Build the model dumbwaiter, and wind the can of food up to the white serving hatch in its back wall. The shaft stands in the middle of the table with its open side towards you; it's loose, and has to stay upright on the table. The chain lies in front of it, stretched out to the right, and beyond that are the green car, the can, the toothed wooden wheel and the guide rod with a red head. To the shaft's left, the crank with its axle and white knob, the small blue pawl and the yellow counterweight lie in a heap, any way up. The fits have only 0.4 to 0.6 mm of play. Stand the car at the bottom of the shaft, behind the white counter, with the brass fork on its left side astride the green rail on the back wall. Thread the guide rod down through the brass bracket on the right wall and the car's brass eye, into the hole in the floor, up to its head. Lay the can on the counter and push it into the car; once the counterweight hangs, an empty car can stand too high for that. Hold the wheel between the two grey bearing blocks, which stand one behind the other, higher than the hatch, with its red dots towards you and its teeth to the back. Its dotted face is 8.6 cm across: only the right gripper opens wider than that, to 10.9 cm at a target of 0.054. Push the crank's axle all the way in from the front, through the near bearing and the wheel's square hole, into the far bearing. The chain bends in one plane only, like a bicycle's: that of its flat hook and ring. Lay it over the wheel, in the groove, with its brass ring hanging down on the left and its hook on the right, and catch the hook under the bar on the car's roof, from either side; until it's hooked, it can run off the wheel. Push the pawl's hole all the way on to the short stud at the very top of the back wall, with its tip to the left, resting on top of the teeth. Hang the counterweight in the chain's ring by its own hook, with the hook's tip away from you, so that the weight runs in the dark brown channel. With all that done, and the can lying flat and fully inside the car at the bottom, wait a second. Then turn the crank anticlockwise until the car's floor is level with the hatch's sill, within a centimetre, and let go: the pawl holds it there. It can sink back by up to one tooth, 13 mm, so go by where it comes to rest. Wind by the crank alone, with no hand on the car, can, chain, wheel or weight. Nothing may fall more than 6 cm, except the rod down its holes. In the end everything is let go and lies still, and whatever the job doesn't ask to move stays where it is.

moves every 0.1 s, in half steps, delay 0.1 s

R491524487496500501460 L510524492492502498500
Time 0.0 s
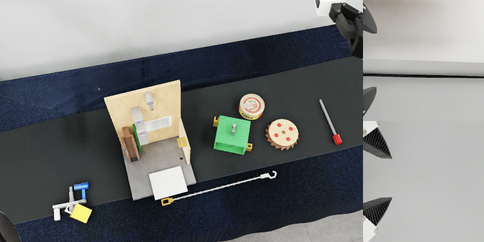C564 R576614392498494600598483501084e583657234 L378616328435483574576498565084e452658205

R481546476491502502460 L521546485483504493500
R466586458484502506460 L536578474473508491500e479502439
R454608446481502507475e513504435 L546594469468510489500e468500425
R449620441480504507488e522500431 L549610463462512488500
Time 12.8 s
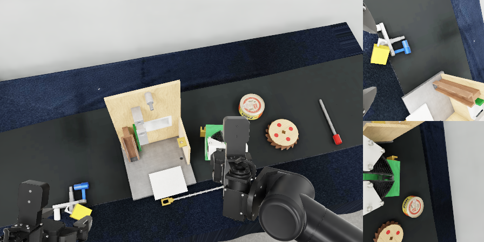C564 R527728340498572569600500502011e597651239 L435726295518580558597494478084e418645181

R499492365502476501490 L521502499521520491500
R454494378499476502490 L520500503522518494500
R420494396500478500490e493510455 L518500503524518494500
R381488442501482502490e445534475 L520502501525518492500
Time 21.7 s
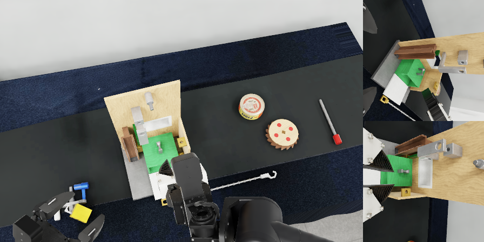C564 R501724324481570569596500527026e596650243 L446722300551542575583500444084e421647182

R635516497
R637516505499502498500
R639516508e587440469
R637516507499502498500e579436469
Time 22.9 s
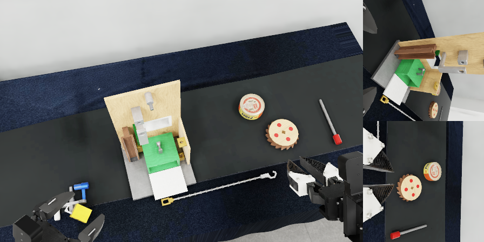C564 R577732329483572567597501523026e636612235 L446722300551542575583500444084e421647182

R641516508
R641518515
R639518520499502498500
R612518553499504498500
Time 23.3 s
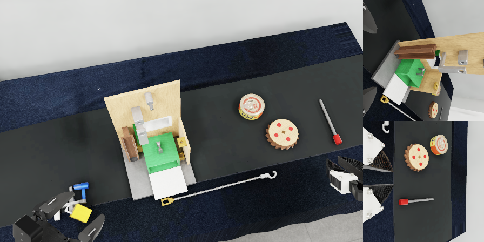C564 R607736332484573567598501522026e638607236 L446722300551542575583500444084e421647182

R586520581
R537516580
R511516561
R495512528
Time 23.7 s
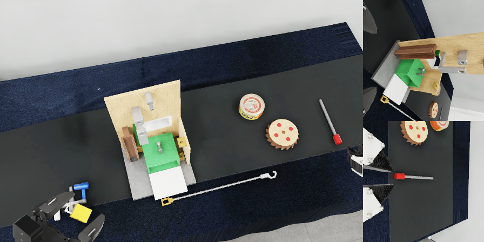C564 R618740343486574566598500521026e636612236 L446722300551542575583500444084e421647182

R497504512
R501500504
hold
hold
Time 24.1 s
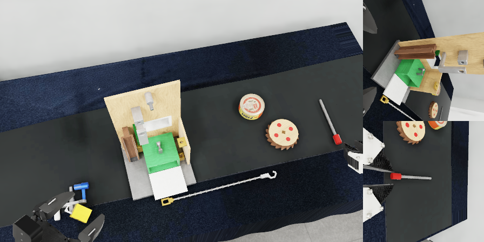C564 R617742345486573567598500521026e634616237 L446722300551542575583500444084e421647182

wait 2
R490514514500502500515
R483528524500502500515
R484520521500502500512
R492514521502502501506
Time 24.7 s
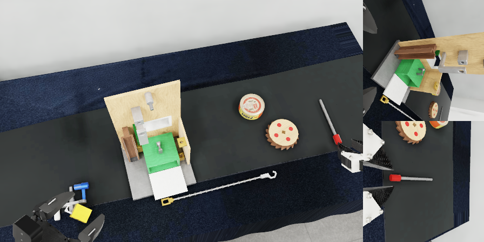C564 R614746348486574566598500520039e632621237 L446722300551542575583500444084e421647182

R496516522
R493518517
R496514515
R498510514
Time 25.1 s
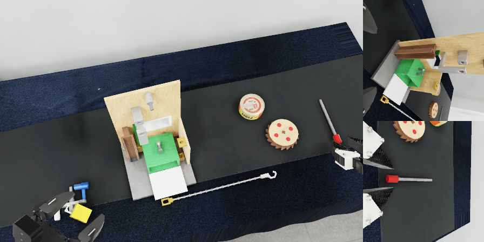C564 R614749351487573567598500520041e629625239 L446722300551542575583500444084e421647182

R499510512
R499508510
R499508512
R499510512
